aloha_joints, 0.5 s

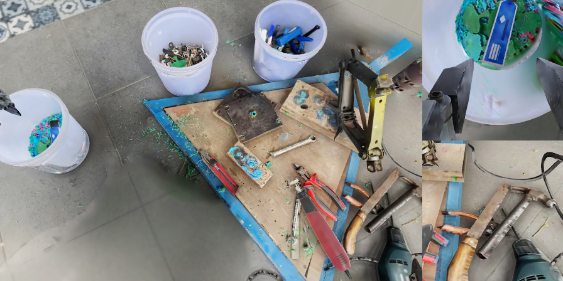R joints -90 65 21 116 22 -26 8, 433 -205 214, 82 15 -55, 18 -98 0, 101. L joints 48 15 39 -87 -157 23 -24, 213 685 213, 7 12 -99, 89 -45 1, 45. Camera 257 171 752, 27 19 -94, 55 -84 -1
[0.841, 0.265, 0.673, -1.519, -2.747, 0.402, -0.416, 0.45, -1.564, 1.129, 0.375, 2.025, 0.381, -0.451, 0.136, 1.00]

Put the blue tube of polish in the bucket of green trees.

done
